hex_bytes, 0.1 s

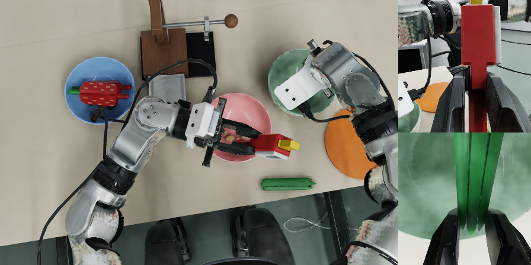R 219 759 265, 8 95 30, -61 -19 77, 22. L 91 630 100, 96 -9 -28, -28 0 -96, 15. Camera 816, 0 98 19, 100 0 0

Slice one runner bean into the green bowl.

8097F9823800800800C7C800800800800800800FFF
